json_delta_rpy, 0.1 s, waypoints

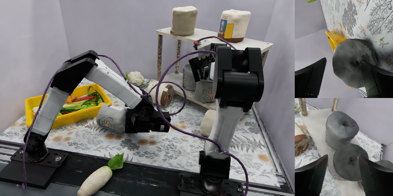R 449 -264 219, 93 28 -25, 35 -88 32, 66. L 241 33 80, 83 34 -43, -44 -6 -90, 74. Camera -446 -198 597, 84 18 -52, 21 -98 0

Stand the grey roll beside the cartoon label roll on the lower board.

{"right": {"position": {"x": -20.8, "y": -11.0, "z": -9.9}, "rotation": {"roll": 1.3, "pitch": 1.9, "yaw": -0.4}}, "left": {"position": {"x": 9.3, "y": 1.7, "z": 11.1}, "rotation": {"roll": -2.9, "pitch": -1.0, "yaw": -0.8}}}
